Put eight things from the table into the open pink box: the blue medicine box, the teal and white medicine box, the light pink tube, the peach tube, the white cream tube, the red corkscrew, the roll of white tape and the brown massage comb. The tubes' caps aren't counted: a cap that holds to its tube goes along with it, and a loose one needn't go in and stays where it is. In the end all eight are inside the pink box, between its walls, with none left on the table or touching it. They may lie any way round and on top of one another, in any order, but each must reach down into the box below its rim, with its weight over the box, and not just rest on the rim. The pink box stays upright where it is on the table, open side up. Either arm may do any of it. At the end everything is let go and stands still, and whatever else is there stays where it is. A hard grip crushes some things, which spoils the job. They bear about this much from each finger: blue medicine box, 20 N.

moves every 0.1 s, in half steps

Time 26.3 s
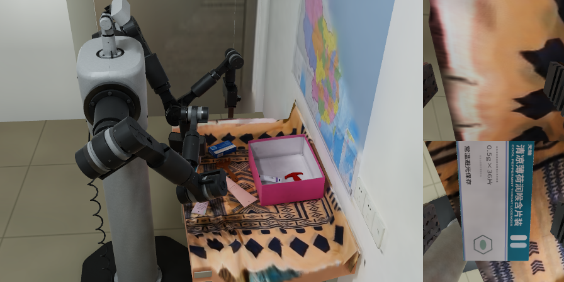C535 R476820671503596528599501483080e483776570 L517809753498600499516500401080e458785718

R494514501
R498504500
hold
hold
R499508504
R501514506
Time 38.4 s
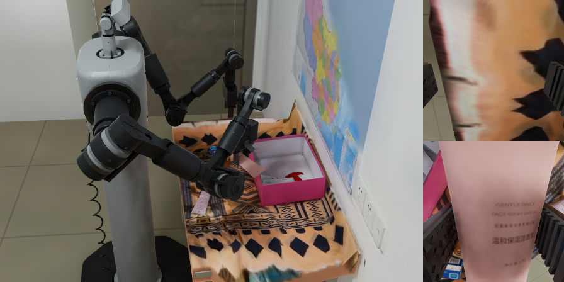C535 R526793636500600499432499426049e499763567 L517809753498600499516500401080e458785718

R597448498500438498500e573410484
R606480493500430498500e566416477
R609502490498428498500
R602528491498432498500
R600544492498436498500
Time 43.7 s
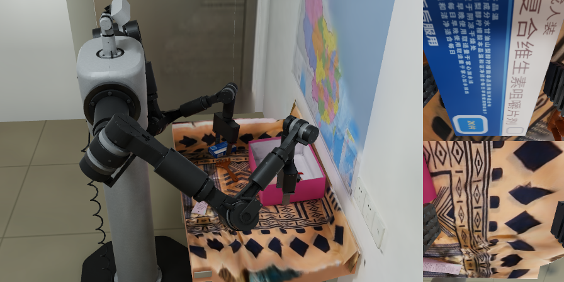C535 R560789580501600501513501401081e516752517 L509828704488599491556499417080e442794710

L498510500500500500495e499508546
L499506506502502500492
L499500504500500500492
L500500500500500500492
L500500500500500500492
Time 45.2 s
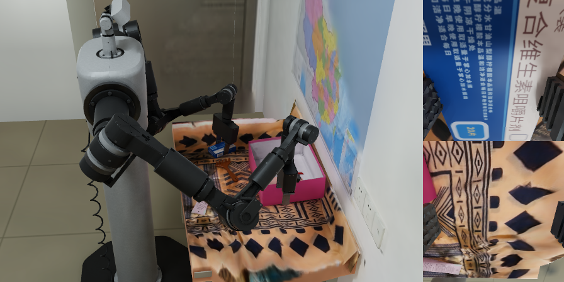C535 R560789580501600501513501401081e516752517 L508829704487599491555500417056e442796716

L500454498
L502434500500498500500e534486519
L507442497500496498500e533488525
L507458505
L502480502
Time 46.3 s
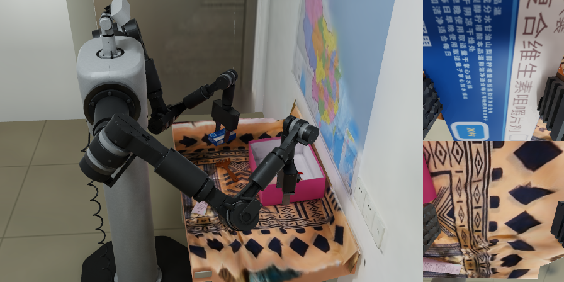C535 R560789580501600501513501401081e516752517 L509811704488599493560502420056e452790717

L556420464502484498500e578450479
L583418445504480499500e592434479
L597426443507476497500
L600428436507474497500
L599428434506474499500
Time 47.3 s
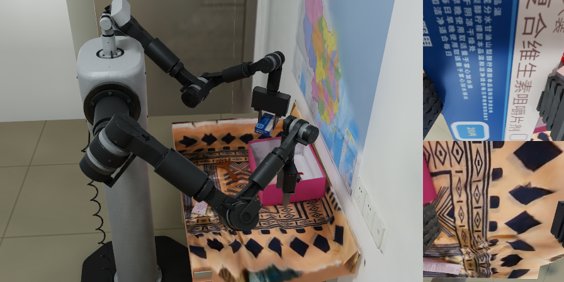C535 R560789580501600501513501401081e516752517 L553778675492600497590506458056e490747705

L563518467507480497500e535428509
L531574484506478499500
L510610501508476497500
L498632502506478499500
L494636501504480501500e484546516
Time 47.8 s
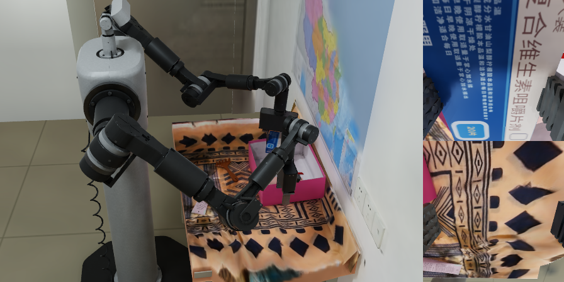C535 R560789580501600501513501401081e516752517 L563797670496600501597504478056e491745706

L494620501502486500500e491530521
L497602510504492501500
L495574505
L494550501
L498530500e506496515
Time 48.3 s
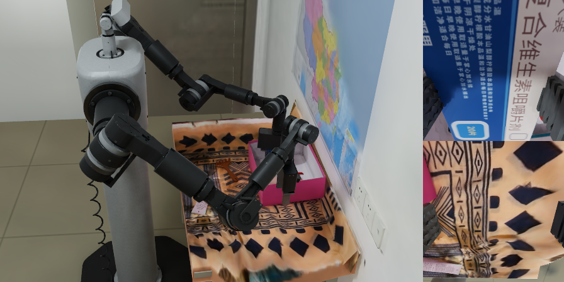C535 R560789580501600501513501401081e516752517 L562820670496600502599504486056e489751708

L498518500e511490520
L503508510502500500514
L501504506502500500514
L502502500500500500505
L500500500e505496509
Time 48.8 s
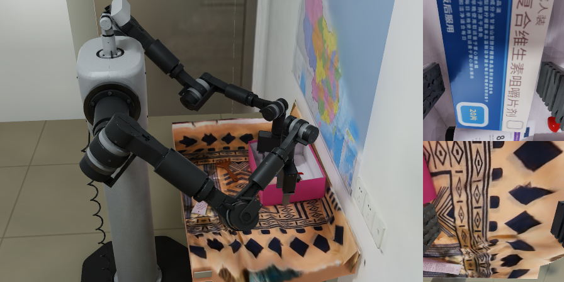C535 R560789580501600501513501401081e516752517 L561823670495600502599505485069e490750710

Le503496508
L501500504
hold
hold
hold
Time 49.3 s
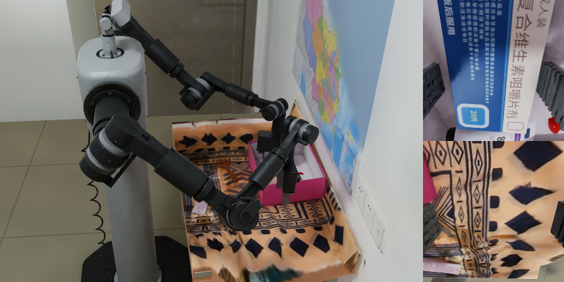C535 R560789580501600501513501401081e516752517 L562823670495600502599505485069e491749711

hold
hold
L500484500
L500466500
L498430502500506498500
L492400503500514498500
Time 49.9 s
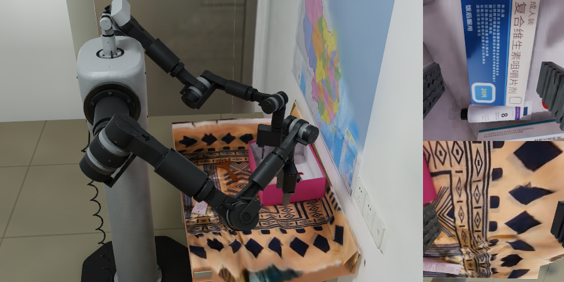C535 R560789580501600501513501401081e516752517 L560813670495600503598505482069e491749714

L471392508498528498464e512490556
L450394511496536497464e508498568
L423424527498544498480
L401452528496548497500
L386490530496548497500
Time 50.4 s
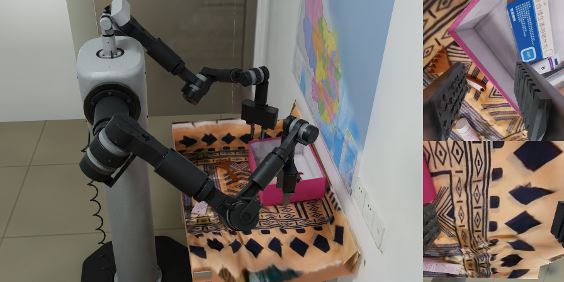C535 R560789580501600501513501401081e516752517 L541791674498600501584502447034e489754729

L381512529496550499500
L383538527498550500500e435586543
L389552526498548498500e424592533
L403584516498542502500
L423604517498540502500
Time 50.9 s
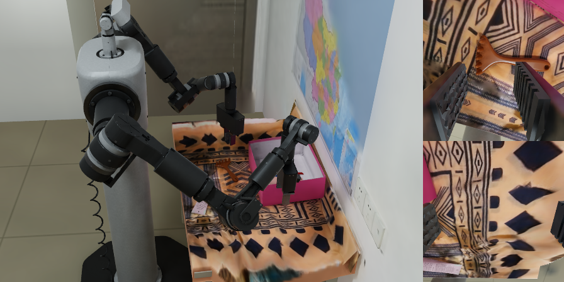C535 R560789580501600501513501401081e516752517 L515804680500600499553499415034e474773741

L451602515500528500500e425568517
L474590512502516500500e428566492
L482564497499506504500
L492538499
L498518500e480518485
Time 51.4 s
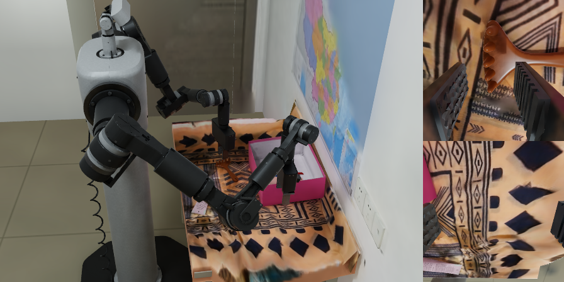C535 R560789580501600501513501401081e516752517 L510820682500600500543500410034e463783743

L498506502e484516484
L495502495
hold
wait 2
L500508498
L502516498
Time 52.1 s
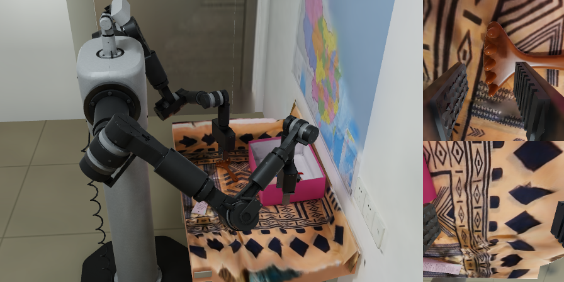C535 R560789580501600501513501401081e516752517 L510822681499600500543500410034e460785741

L502524500500502500500
L500528502e469524477
L498526502e464528469
L493524493
L498514498
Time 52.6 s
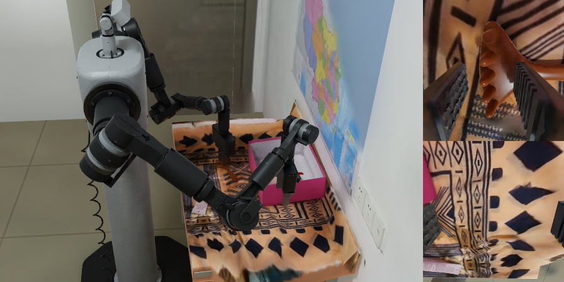C535 R560789580501600501513501401081e516752517 L510827682500600500542500409034e456789738

L500510500
L500504500500502500466e486510484
L498502500500502500466e486510482
L497500495498500502482
L500500500500500500492
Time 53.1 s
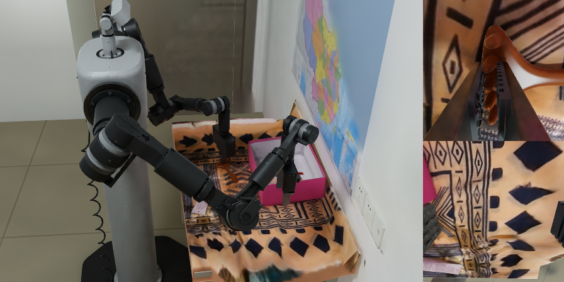C535 R560789580501600501513501401081e516752517 L510828681500600499541499409008e454790736

L500500500500500500492
L498500500500500500492
L500488500
L500478500
L502454498500498500492
L502434498e515492466
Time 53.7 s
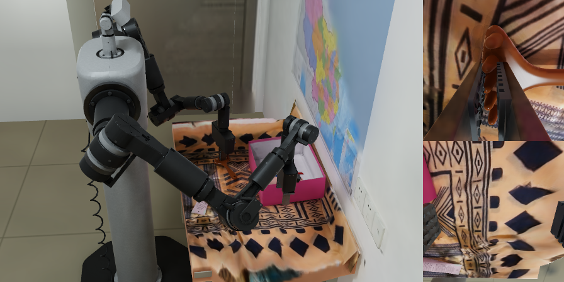C535 R560789580501600501513501401081e516752517 L509823682498600501542501409008e455789734

L507440495498496500492e513494464
L505458491496494499492
L505478497
L502492498
hold
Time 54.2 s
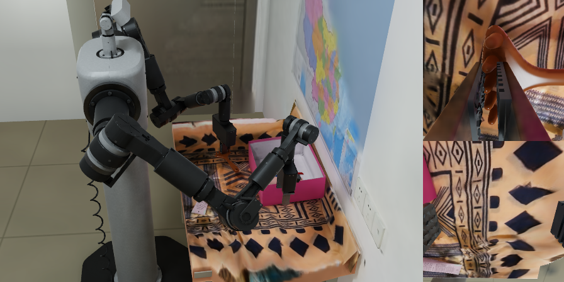C535 R560789580501600501513501401081e516752517 L510815681499600499544500410008e458788729

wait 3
L502484500500498502492
L504468501500494502492
L515432494500486502492
L523404491499480504492
L545388480499474504492
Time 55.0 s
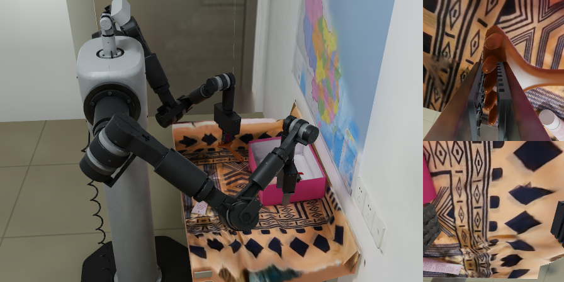C535 R560789580501600501513501401081e516752517 L513800681495600500555502417008e466781722

L560390476499470506492
L586406468499470506492e587406460
L602426464499468506492e588394478
L612446470503468507492
L614460466503468507492
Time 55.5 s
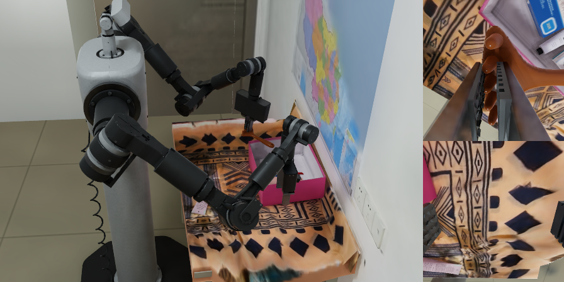C535 R560789580501600501513501401081e516752517 L537782673488599498577508437008e485759712

L591510471503470507492
L568552478503474507492e532446505
L532592490503476507492e511488520
L515612508505476507492
L499610504503484507492
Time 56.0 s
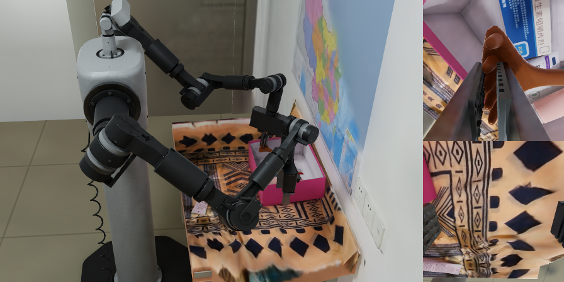C535 R560789580501600501513501401081e516752517 L550800668484599496589513457008e490751711

L495592503503490505492
L496566501e499508520
L496546501e504500527
L501528510
L499516506
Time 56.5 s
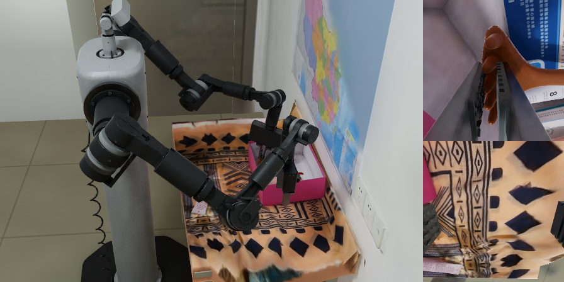C535 R560789580500600501513501401081e516752517 L550814668483598497591515460008e489753714

L500508502500500500514
L500504500500500500514e511488522
L500502500500500500507e511488522
L504500511
hold
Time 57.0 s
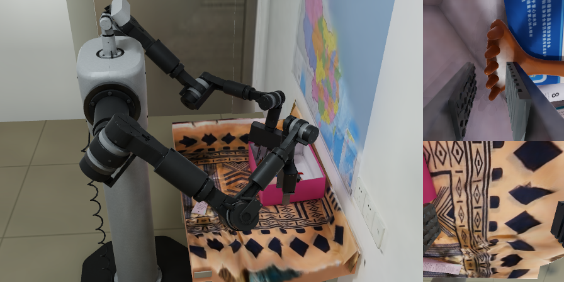C535 R560789580500600501513501401081e516752517 L549815668483598497591514460021e490752716

hold
hold
hold
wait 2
L500482500
L500466500
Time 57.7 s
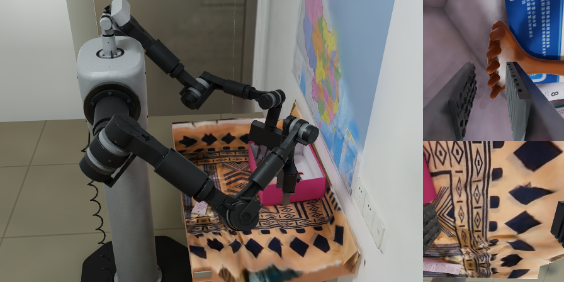C535 R560789580500600501513501401081e516752517 L549813668482598497590515460021e490752716

L489432490498500500500
L478404483496498497500e511482522
L451418459493496495539e497508520
L425442443493496495539
L405480428488494496523
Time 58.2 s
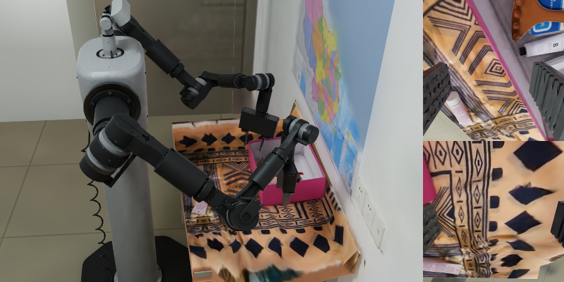C535 R560789580500600501513501401081e516752517 L537794659486599491593510464059e489754718

L398504421486494496500
L394522420488494496500e451570487
L394528420488494496500e447566486
L396536424488494498500
L396540426486494498500
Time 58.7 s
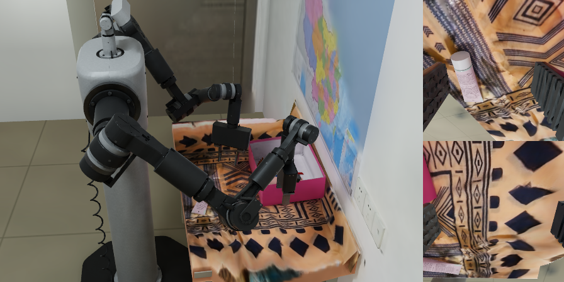C535 R560789580500600501513501401081e516752517 L511800639491598480596503471061e475772713

L398552426488496498500
L403562431490496501500
L427568449494498501500e410564465
L450572468496498501500e414556467
L469554479
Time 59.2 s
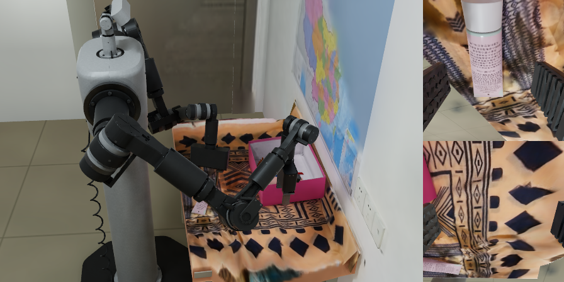C535 R560789580500600501513501401081e516752517 L494815626493596473597499474061e457786707

L484536496
L498518500
L500506500e489506492
Le489504490
L496500497
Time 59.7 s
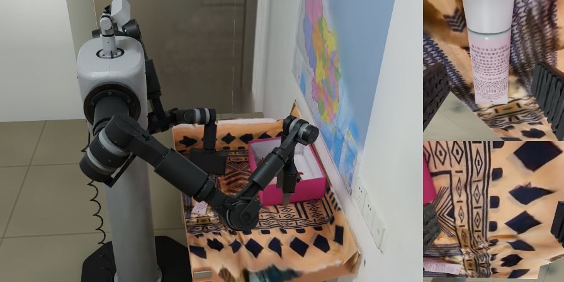C535 R560789580500600501513501401081e516752517 L493818625493596473597499474061e454789707

hold
hold
L498510498
L497520493
L495534491
L496544489e473514490
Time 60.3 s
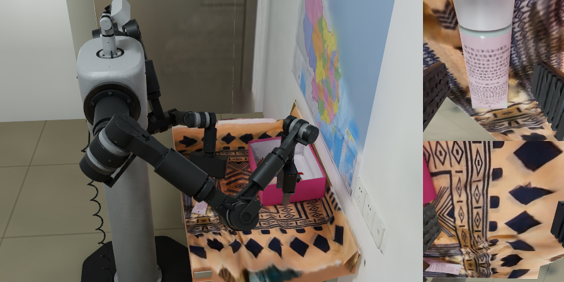C535 R560789580500600501513501401081e516752517 L493823624493596472597499474061e452789706

L495538491e472512486
L491530491
L497516493500500500495
L498512498500500500495
L498506500500500500490
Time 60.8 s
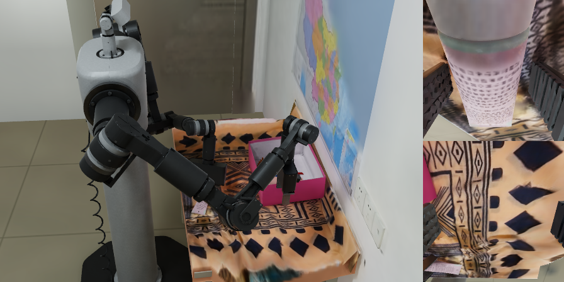C535 R560789580500600501513501401081e516752517 L492829622493596472597499474057e449791705

L498502500500500500490
L500500500500500500490
L500500500500500500490
L500500500500500500490
L500500500500500500490
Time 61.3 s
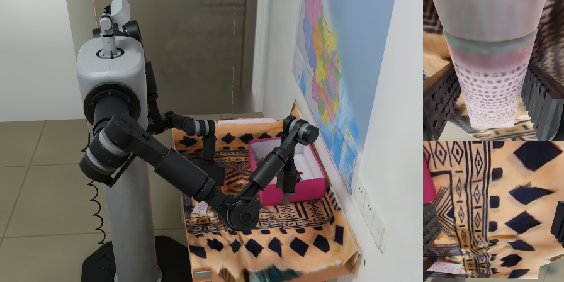C535 R560789580500600501513501401081e516752517 L492829622493596472597499474043e448791705

L500500500500500500495
L500500500500500500495
L500490500500500500495
L500482500500500500505
L511466508e506494487
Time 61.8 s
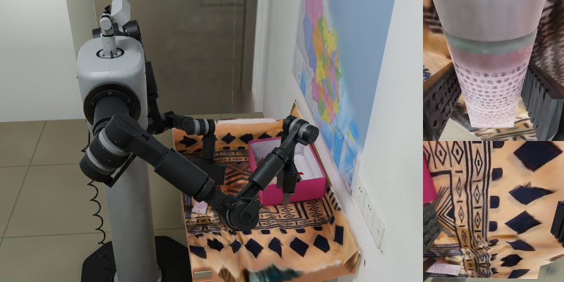C535 R560789580500600501513501401081e516752517 L492827623493596473597500474043e449791705

L522450513e516488486
L542446520
L556450528498502498500
L547464525
L532476517
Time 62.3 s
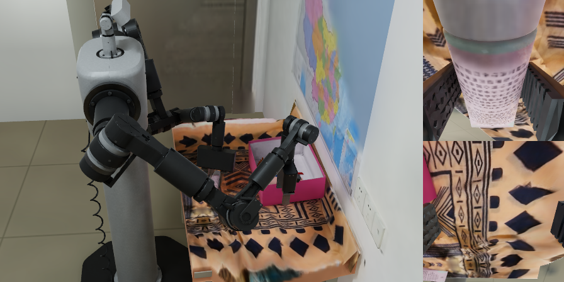C535 R560789580500600501513501401081e516752517 L501817628493596473596499473043e455787704

L515488508e523488511
L506494503e517492511
L503500505
hold
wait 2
L513490508500502500500
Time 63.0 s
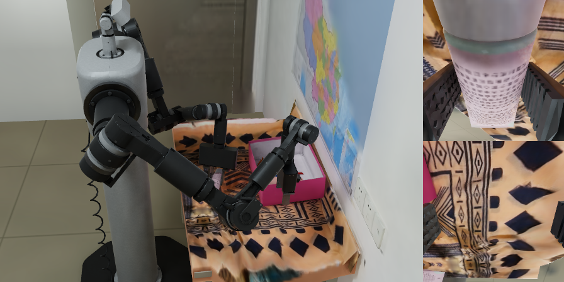C535 R560789580500600501513501401081e516752517 L503815629493596472596499473043e459785706

L524482516
L552462532502502500500
L576446547500504500500e570450530
L595434554500504498500e583436542
L602432565502504498500
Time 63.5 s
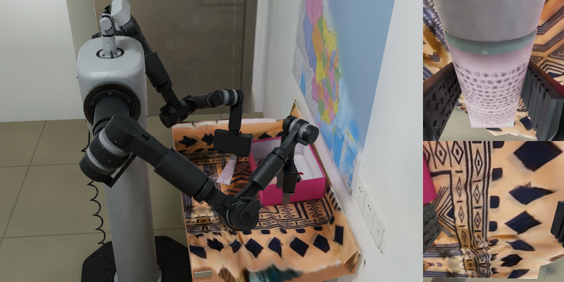C535 R560789580500600501513501401081e516752517 L518803639491596473595500469043e472774712

L602430563500504498500
L602432563500504498500
L606442566500504498500e573410551
L608450566500504498500e571402555
L612478577504504499500
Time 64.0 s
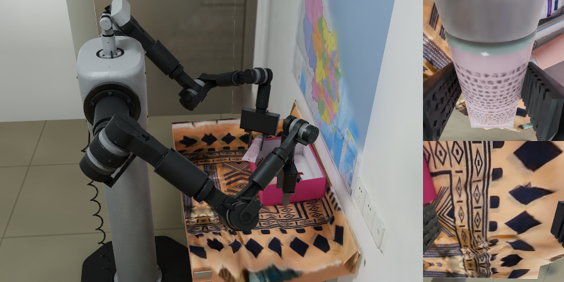C535 R560789580500600501513501401081e516752517 L541791653489596473593500463043e488756721

L609502572502504498500
L583550555
L562588543500502500500
L529598524
L510590512
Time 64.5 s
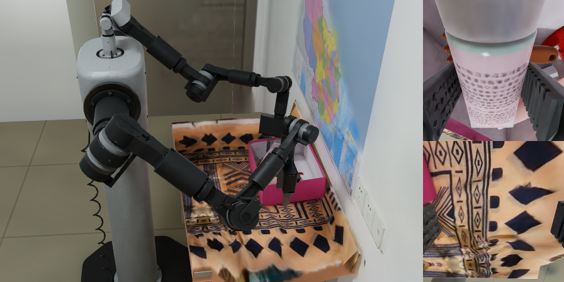C535 R560789580500600501513501401081e516752517 L562805667489596474592500461043e493746724

L502568502e498504500
L498548502e501498504
L499528506
L498516502
L500510500502500500514
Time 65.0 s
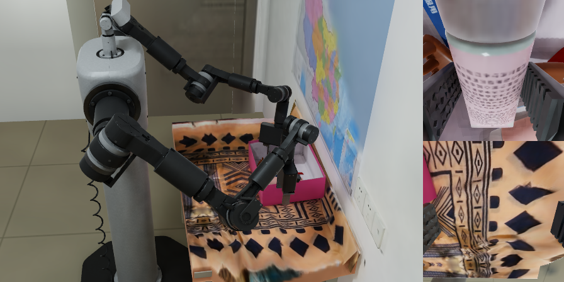C535 R560789580500600501513501401081e516752517 L562816666489596473592499461046e493747723

L500506500500500500514
L498502500500502500506e505492509
Le505490509
L501502504
hold
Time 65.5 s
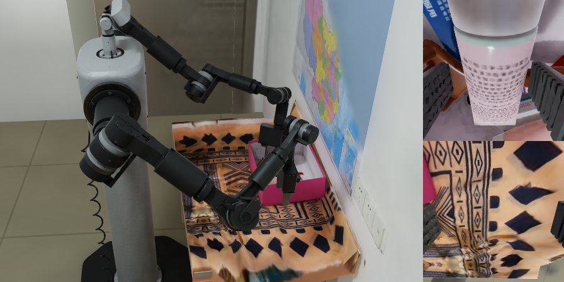C535 R560789580500600501513501401081e516752517 L562817667489596474592500460056e493747724

hold
hold
hold
hold
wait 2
L500484500
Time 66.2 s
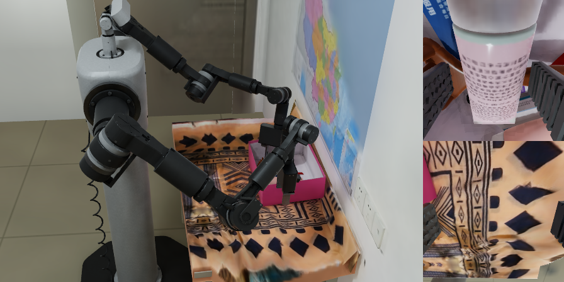C535 R560789580500600501513501401081e516752517 L562817666489596474592500460056e494746725

L500468502
L499432508500502498500
L496406516503506496500
L487404545507512491523
L475410571510518489523
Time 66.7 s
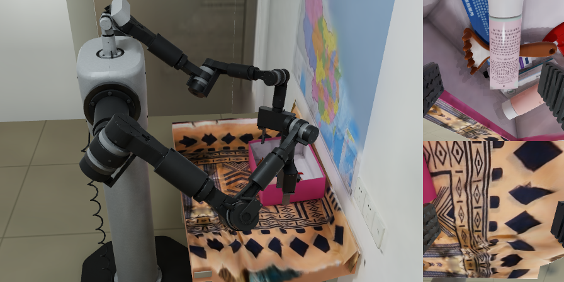C535 R560789580500600501513501401081e516752517 L560799670490597477589499455071e495743730

L467440598512520490508
L462462612514522490500
L457484617514522490500
L454494621514522490500
L454502623515522492500
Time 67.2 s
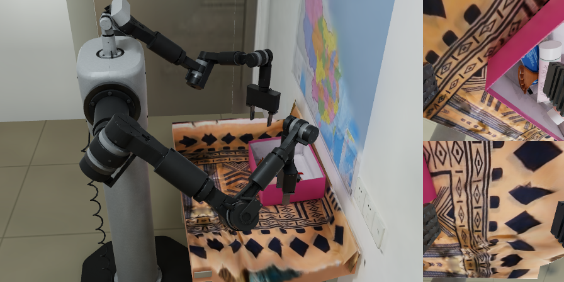C535 R560789580500600501513501401081e516752517 L549788698496599490578496437079e490746755

L454502621515520494500e452528582
L461502603511514496500e454528566
L466504580505508497500
L476504553504504499500
L485502536502502500500
